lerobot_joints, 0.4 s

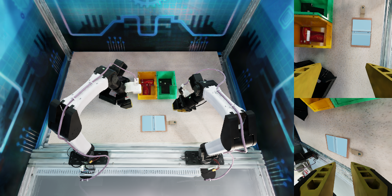R joints 12 84 59 -60 -33 9, 235 -163 119, -4 55 -83, 6 -83 -55, 29. L joints -28 94 81 -62 22 55, 282 88 165, 4 -43 -90, -100 -8 0, 91. Camera -172 2 942, 50 0 -87, 0 -100 1
{"right_j1.pos": 11.8, "right_j2.pos": 84.1, "right_j3.pos": 58.6, "right_j4.pos": -59.7, "right_j5.pos": -33.3, "right_j6.pos": 9.4, "right_grip.pos": 31, "left_j1.pos": -27.7, "left_j2.pos": 94.3, "left_j3.pos": 81.4, "left_j4.pos": -62.5, "left_j5.pos": 21.7, "left_j6.pos": 54.7, "left_grip.pos": 98}

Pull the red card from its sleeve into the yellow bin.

{"right_j1.pos": 11.8, "right_j2.pos": 84.1, "right_j3.pos": 58.6, "right_j4.pos": -59.7, "right_j5.pos": -33.3, "right_j6.pos": 9.4, "right_grip.pos": 32, "left_j1.pos": -27.6, "left_j2.pos": 91.9, "left_j3.pos": 80.3, "left_j4.pos": -63.7, "left_j5.pos": 24.3, "left_j6.pos": 54.7, "left_grip.pos": 98}
